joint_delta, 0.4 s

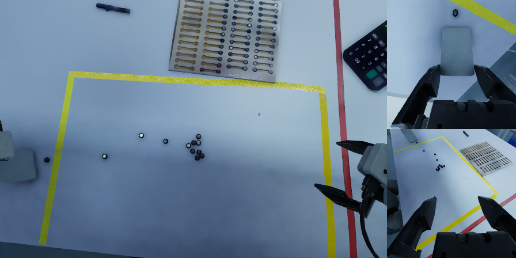R joints -14 -96 43 3 67 -18 48, 243 -230 131, 39 68 -62, 86 -51 -1, 79. L joints -37 80 -27 36 12 -2 -81, 233 399 78, -3 5 -100, -95 -31 1, 62. Camera 159 2 691, 25 1 -97, 3 -100 -1

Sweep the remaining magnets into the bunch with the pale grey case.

R500500500500500500500501 L473452484624533418542459
